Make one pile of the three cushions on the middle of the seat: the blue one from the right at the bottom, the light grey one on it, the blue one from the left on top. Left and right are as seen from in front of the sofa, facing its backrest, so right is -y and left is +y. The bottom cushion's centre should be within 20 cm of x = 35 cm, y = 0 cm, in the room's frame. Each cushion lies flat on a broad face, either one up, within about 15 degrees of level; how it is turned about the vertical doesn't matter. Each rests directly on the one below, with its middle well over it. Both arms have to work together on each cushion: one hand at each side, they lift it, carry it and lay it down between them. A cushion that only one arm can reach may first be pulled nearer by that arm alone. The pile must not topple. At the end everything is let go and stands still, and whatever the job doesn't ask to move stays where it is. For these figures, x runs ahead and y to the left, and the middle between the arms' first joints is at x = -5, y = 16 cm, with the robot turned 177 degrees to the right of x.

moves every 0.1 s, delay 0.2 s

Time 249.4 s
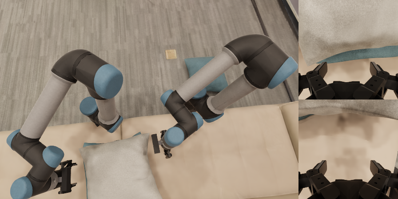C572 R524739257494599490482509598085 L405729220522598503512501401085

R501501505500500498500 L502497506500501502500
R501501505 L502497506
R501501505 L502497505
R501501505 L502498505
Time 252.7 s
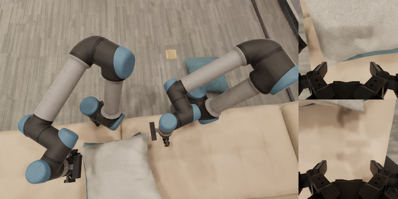C572 R525741272504599489486511598085 L412719233504600500506500400085

R499504521500501496500 L512490518498502505500
R499504521500501496500 L512490518498502505500
R499503516 L509492514499502504500
R499503516 L510493514499502504500
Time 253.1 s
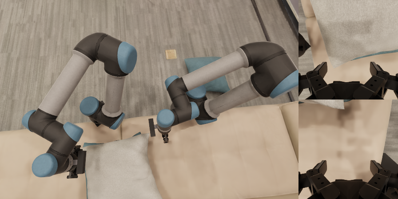C572 R524742277507599489487511599085 L416716238499600498504498400085

R499504516500501497500 L510494515499502504500
R499504518500501497500 L511495517499502504500
R499505519500501496500 L512495518498501504500
R499505520500501496500 L513495519498501504500
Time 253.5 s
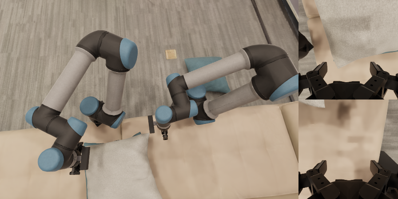C572 R524743281510599489488512599085 L418715241496600498502498400085

R499505521500501496500 L513495519498501504500
R500505521500501496500 L513495519498502504500
R500505521500501497500 L513495519499502504500
R500504516 L510496515499502503500
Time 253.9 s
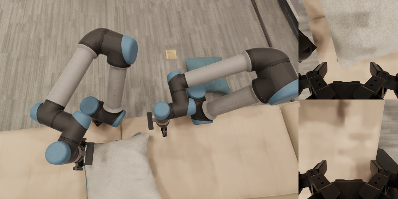C572 R524744286513599489489512599085 L421714246493600496501496400085

R500504517499501497500 L511497515499501503500
R500504517499501497500 L511498516
R500505519499501496500 L512498517498501502500
R500505520499501496500 L513499519498501502500
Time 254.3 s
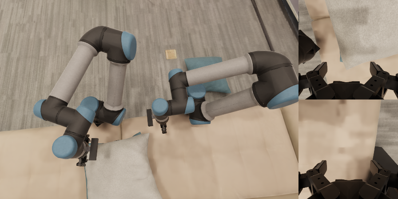C572 R525745290515598489490513599085 L424713250490599496500496400085

R500505521500501496500 L513499519498501503500
R500505521500501496500 L513499520498501503500
R500505521500501496500 L513499520498501503500
R500506521500501496500 L514499520498501503500
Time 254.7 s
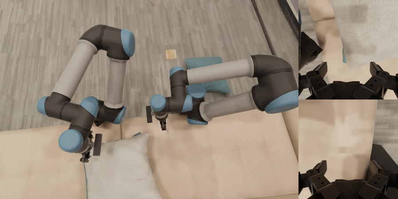C572 R525746295518598488492514599085 L427713255488599494499494400085

R500505517 L511499516
R500505517499501497500 L511501516
R500505518499501497500 L511502516
R501505520499501497500 L511503517499501501500
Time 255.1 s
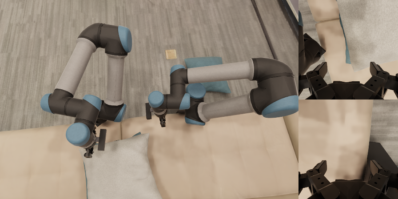C572 R525747299521597487493514599085 L430712259485599493499493400085

R501505521499501496500 L512503518
R502506522499501496500 L513503519498501501500
R502506522499501496500 L513503520
R502506522499501496500 L513504520498501502500
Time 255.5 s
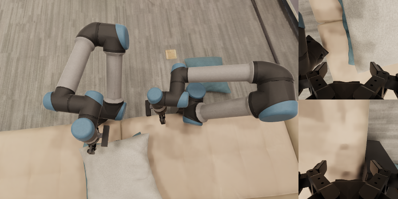C572 R525749303523596486494515599085 L433713263485599493498492400085

R502506523499501496500 L513504520
R501505518499501497500 L510503515
R502505518499501496500 L510504515498501501500
R502505518499501496500 L511505515
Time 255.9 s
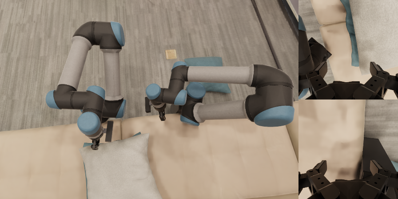C572 R526750309526595485496517598085 L436714268483598491497491400085

R503505520499501496500 L512506517
R503506521498501496500 L513506518498500500500
R503506522498501496500 L513507519
R504507522498501496500 L513507519
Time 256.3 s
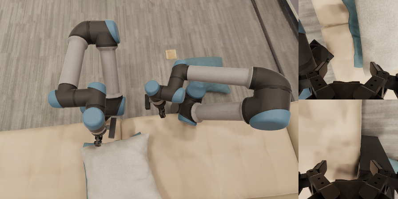C572 R527751313529594484497518598085 L439716272483598490497489401085

R504507523498502495500 L513507519498500500500
R504507523498502495500 L513507519
R503505518498501496500 L510506515
R504505518498501496500 L510506515
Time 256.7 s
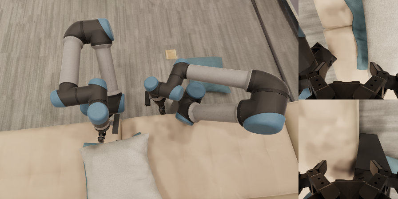C572 R528753319532593482499520598085 L442717276483598489497488401085

R504505518498501496500 L510507515498500499500
R505506519498501496500 L511508516
R506506521497501496500 L512509517
R506507522497502496500 L512510517
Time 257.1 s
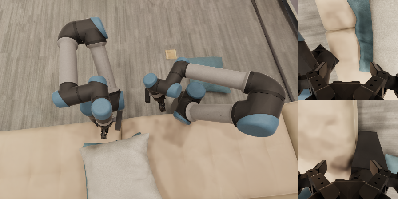C572 R529754323535592480500521598085 L444719280483598488497487401085

R506507522497502496500 L512510518498499499500
R506507522497502496500 L513510518
R506507522497502496500 L513510518
R505505518498501497500 L510507514
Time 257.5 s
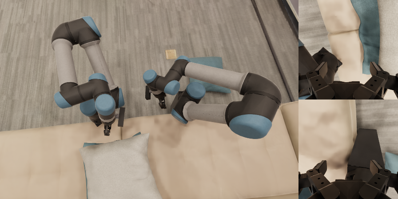C572 R530755328537590477503524597085 L447722285483598487497486401085

R506505518498501497500 L510508513498500499500
R506505518497501497500 L510509513
R507506519497501497500 L511510515
R508506520497501497500 L512511516499500498500
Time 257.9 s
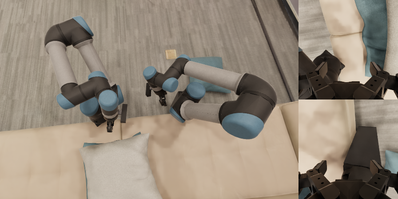C572 R532757332539589475504525597085 L450724289484598485497485401085

R509506521497502497500 L512511517
R509507522496502497500 L512511517499499498500
R509507522496502497500 L513512517
R509507522496502497500 L513512518
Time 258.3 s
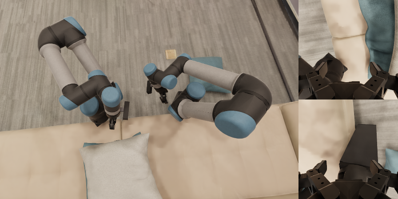C572 R534758337541587472506528596085 L452726293485598484497484401085

R507505517497501498500 L510509514
R508505517497501498500 L510509514499499499500
R508505517497501498500 L510510514
R510506518497501498500 L511511515499499498500
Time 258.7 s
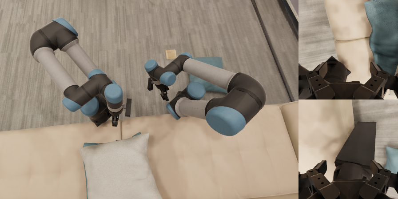C572 R536759341542585469508531595085 L455729297486598484498483401085

R511506519496502498500 L512512516
R511506520496502499500 L512512517
R512506520496502499500 L512513517499500498500
R512506521496502499500 L512513518
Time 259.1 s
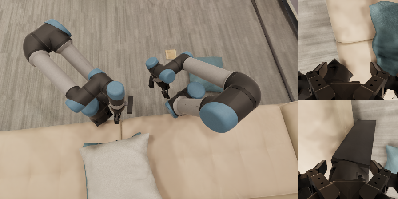C572 R538761345543584466510533594085 L457732300487598483498482402085

R512506521496502498500 L512513518
R509505517497501499500 L510510514
R510505516497501499500 L510510514499499499500
R511505516497501499500 L511511514
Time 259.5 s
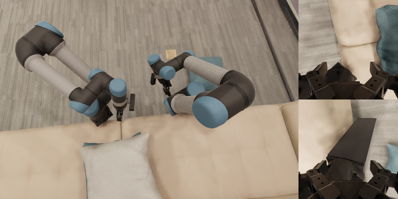C572 R541762350543582462512536592085 L460735304488598482498482402085

R512506517497502500500 L511512515499499498500
R514506517496502500500 L512513516
R514507518496502500500 L512513516
R515507518496502500500 L513513517499500498500
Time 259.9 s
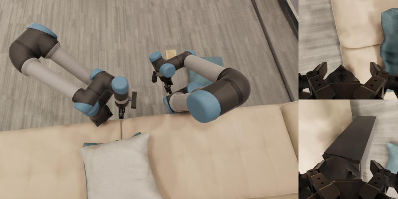C572 R544763354543581460513538591085 L462737308490598481498481402085

R515507519496502500500 L513514517
R515506519496502500500 L513514517
R512505515497502500500 L510511514
R512505514497502500500 L510511513499499498500
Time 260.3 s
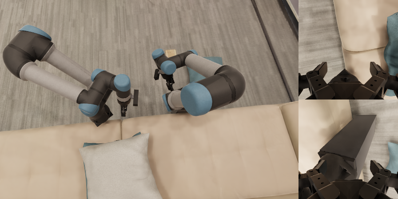C572 R547765358542580456514542590085 L465741312491598480498480402085

R513505514497502501500 L510511514
R514505515497502501500 L511513515
R515506515497502501500 L512514516
R516506516497502501500 L512514516499500498500
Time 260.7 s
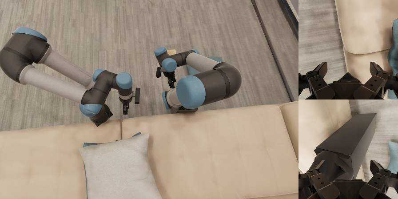C572 R550766361541579454516544588085 L467743315492598480498479402085

R517506516497502501500 L512514516
R517506516497502501500 L513515517
R517506516497502502500 L513515517499500498500
R514505513 L510512513
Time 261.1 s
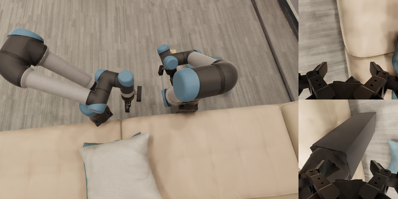C572 R554767364539578451517546587085 L470747319493598479498479402085

R514505513 L510512513
R515506512498501502500 L510512513500499498500
R516506513498502502500 L511513515
R517507513498502502500 L511514516500499498500
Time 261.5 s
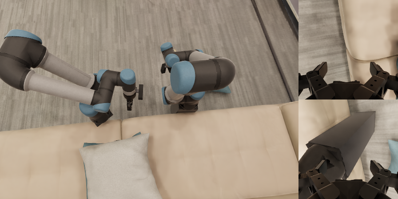C572 R557768368537578449517548586085 L472750322495597478498478402085

R518507514498502502500 L512515517
R519507514498502502500 L512515517500500498500
R519507514497502502500 L512515517499500498500
R519506514497502502500 L512515517
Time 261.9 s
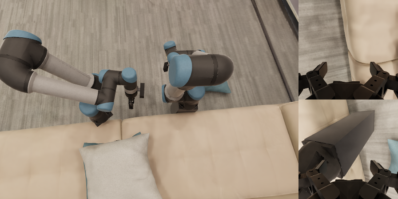C572 R561770370535578447518550585085 L475753326496598478498478402085

R515505511498502502500 L510512514
R515505512498502502500 L509512514500500498500
R516505512499502502500 L510513514
R518506513499502503500 L511514515500500497500
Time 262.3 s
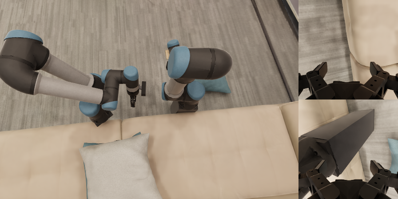C572 R565771373532577445518552583085 L477756329497597477498477403085

R519506514499502503500 L511515516
R520507514499502503500 L511515517
R520507514499502503500 L511515517500499497500
R521507514499502503500 L511516518
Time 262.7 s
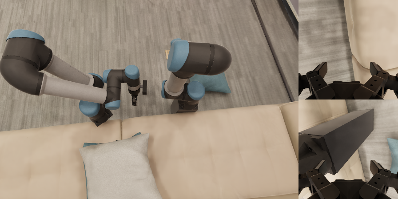C572 R569773375529577444519553583085 L479760333499597477497477403085

R521507514500502503500 L512515518
R517505512 L510512514
R517506512500501503500 L510512514500500498500
R517506512 L511512514
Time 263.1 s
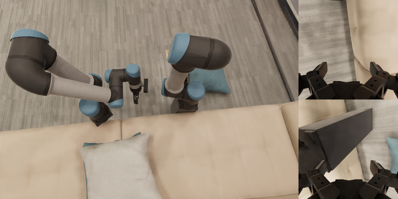C572 R574775378526577443519554582085 L482763337501597477498477403085

R519507513500501503500 L512512515500500497500
R520508513500502503500 L513513516500500497500
R521508513500502503500 L514513517500500497500
R522508513500502504500 L514513517500500497500
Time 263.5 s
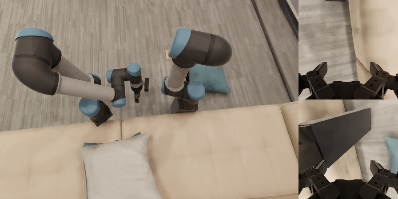C572 R578776380524578442518555582085 L483767340502597477497477403085

R522508513500502504500 L515513517500499497500
R523508513501502504500 L515514517500499497500
R518507511 L513511514
R518507511 L513510514500500497500
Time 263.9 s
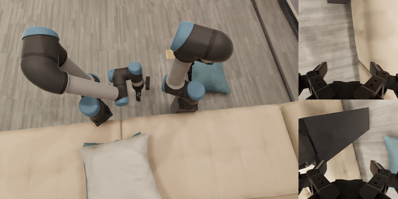C572 R583778382520579442518556581085 L486770344504597477497477403085

R518508511501501502500 L513510514
R520508511501501503500 L513511515500500497500
R521509512501501503500 L514512516500500497500
R522510512501501503500 L515512517500499497500
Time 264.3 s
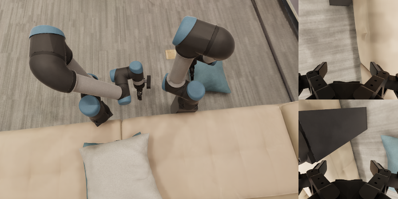C572 R587780384518580442517555581085 L488773347505597477497477403085

R522510512501501503500 L515513517500499497500
R523510512501501503500 L515513517501499497500
R523510512501501504500 L515513517501500497500
R518508510501501503500 L513510514
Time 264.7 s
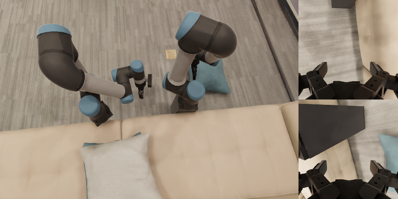C572 R592782387515580443516555582085 L490776350507597477497477403085

R518508510502501503500 L513510514
R518508510502501503500 L513510514500500497500
R520509510502501503500 L514511515
R521510511502501503500 L515512515500499497500
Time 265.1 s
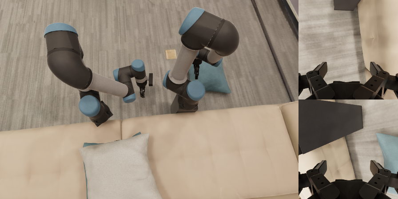C572 R596784388512581443516555582085 L493779353509597477497477403085

R522511511502501503500 L515513516501499497500
R522511511502501503500 L515513516501499497500
R522511511502501503500 L515513516501499497500
R522511511502501503500 L516513516
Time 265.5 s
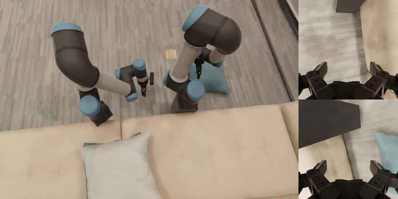C572 R601786390510583444515554583085 L495782356511597477497477403085

R518509509502501503500 L513510513
R518509509502501503500 L514510513
R519510509502500503500 L514511514501500498500
R520511509502500503500 L515512515
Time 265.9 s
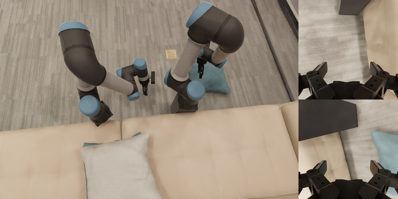C572 R605788392507584446514553584085 L498785359512597477497478403085

R521511510502500503500 L515512515501500497500
R522512510503501503500 L516513516501499497500
R522512510503501503500 L516513516501499497500
R523512510503501503500 L516513516501499497500
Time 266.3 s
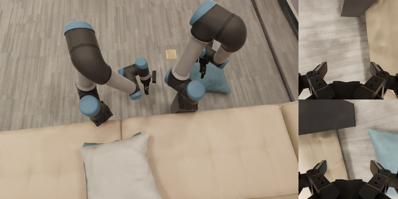C572 R609791394505585447513552584085 L501787362514597478497478402085

R523512510503501503500 L516513516
R518510508 L513511513
R518510508 L514511513
R518510508502500502500 L514511513501500498500
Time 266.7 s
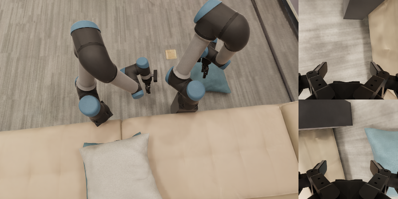C572 R614793396502586449512550585085 L504790366516596479497479402085

R520511509502500503500 L515512514
R521511509503500503500 L516512515501499497500
R522512509503500503500 L516513515501499497500
R523512510503500503500 L517513515501499497500
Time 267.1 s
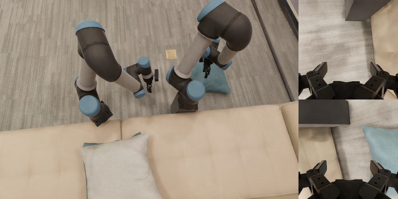C572 R618796397500587450512549586085 L506793368517596479497479402085

R523513510503500503500 L517513515
R523513510503500503500 L517514516
R518510508502500502500 L514511513
R518510508502500502500 L514511513501500498500
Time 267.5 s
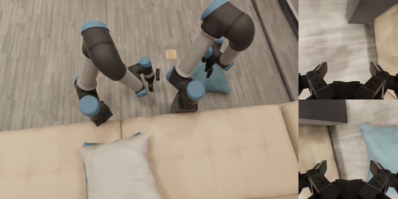C572 R623798399498588452510547587085 L510796371519596480497480402085

R519510508502501503500 L514511513
R520511508502501503500 L515512514501499498500
R521512508503501503500 L516513515
R522513509503500503500 L517513515501499498500
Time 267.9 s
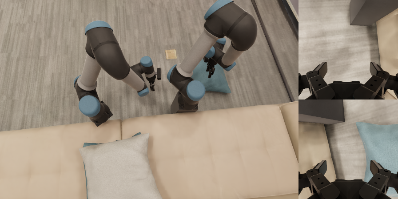C572 R627800401496589454510546588085 L512798374520596480497480402085

R522513509503500503500 L517513516
R523513509503500503500 L518513516501499497500
R523513509503500503500 L518514516501499497500
R518510507502500503500 L515511513
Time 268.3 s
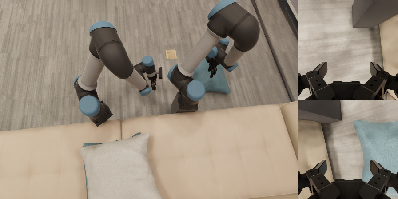C572 R632803403494590456509544589085 L516801377521596481498481402085

R518510507502500503500 L515511513
R518511508502500503500 L515511513
R520512508503500503500 L516512513502500498500
R521513509503500503500 L517513514
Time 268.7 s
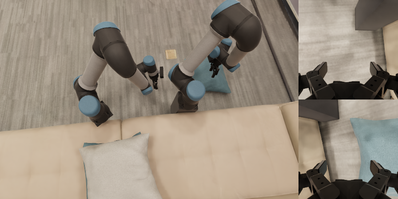C572 R636805404491590458508543590085 L519804380523596481498481402085

R522513509503500503500 L517513515
R522513509503500503500 L518513515502499498500
R522513509503500503500 L518513516
R522513509503500503500 L518514516
